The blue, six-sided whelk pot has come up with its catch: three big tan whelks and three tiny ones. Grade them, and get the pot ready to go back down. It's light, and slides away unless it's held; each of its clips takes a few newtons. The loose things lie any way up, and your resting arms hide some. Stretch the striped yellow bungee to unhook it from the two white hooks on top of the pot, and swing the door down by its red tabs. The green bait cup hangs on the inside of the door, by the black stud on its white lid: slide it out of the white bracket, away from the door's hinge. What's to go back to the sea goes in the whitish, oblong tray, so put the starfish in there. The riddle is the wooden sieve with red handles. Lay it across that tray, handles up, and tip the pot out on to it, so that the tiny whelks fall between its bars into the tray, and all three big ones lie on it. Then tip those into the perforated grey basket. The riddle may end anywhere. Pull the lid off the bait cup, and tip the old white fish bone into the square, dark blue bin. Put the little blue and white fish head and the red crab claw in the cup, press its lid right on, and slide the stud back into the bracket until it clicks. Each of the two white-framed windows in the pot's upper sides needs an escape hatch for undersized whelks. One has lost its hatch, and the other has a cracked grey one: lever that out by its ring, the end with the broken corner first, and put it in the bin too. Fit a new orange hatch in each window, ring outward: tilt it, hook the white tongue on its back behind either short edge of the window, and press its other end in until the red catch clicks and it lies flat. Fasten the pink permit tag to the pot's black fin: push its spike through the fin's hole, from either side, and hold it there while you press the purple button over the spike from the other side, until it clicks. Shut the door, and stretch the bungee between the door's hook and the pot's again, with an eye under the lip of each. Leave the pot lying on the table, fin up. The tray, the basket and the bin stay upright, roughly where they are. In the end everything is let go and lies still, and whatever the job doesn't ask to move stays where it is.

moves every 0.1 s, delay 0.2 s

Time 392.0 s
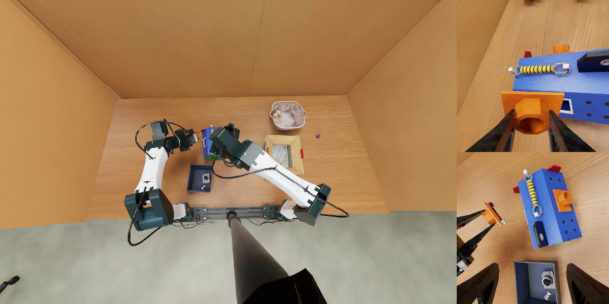C570 R488671317468579552589544489062 L459688337565560546527539412028

R496518502526499480500 L481532505480495493490
R496519502526499480500 L498529505486496495490
R496520502525499480500 L513525505492497496490
R499516503519501483500 L515514502496498496490
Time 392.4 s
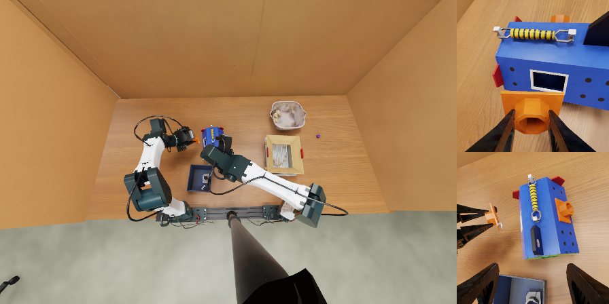C570 R484678315475569568595531502062 L453699339566567535533516407028

R499520502519501482500 L514512492493499495490
R496520502520500483500 L508511490493499495490
R496520499516500484500 L506510490495499495490
R500518505512501486500 L506510490495500495490
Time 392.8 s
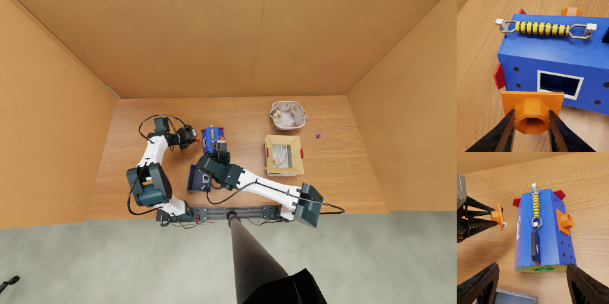C570 R482684315481558579598518511062 L455701341565567537535517408028

R500513510509502490500 L506509490495500495490
R499512511507502492500 L505505493497500496490
R500514511506503492500 L505502495498500496490
R500514510505503493500 L504500497499501497490
